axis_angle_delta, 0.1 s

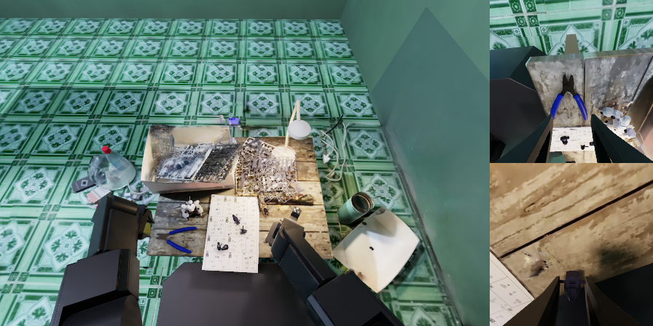R 349 -96 34, -1 0 -100, -47 -88 1, 26. L 386 332 89, -2 -24 -97, 100 -9 1, 40. Base. Camera 219 25 798, 50 0 -86, 0 -100 0

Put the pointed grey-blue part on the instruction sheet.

right position: -0.3 1.5 0.8; rotation: -0.01 0.03 1.00 7.9; gripper: 0.0
left position: 0.0 0.0 0.0; rotation: -0.52 -0.84 0.14 0.1; gripper: 4.2
